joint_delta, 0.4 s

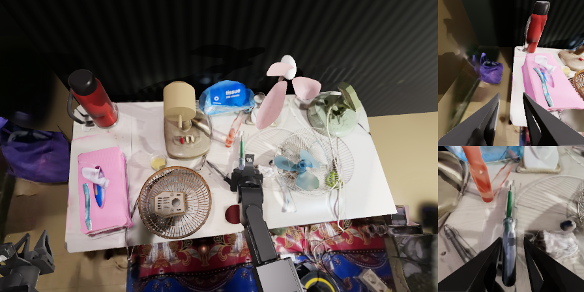R joints -34 2 15 -48 -12 -16 36, 629 -183 16, 69 -8 -72, -10 -99 1, 40. L joints -4 -40 -2 106 38 19 -35, 440 400 175, 88 10 -46, 12 -99 1, 40. Camera 363 -2 967, 35 -10 -93, -8 -99 8

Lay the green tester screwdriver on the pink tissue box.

R500500500500497500500499 L469469538510532478503502
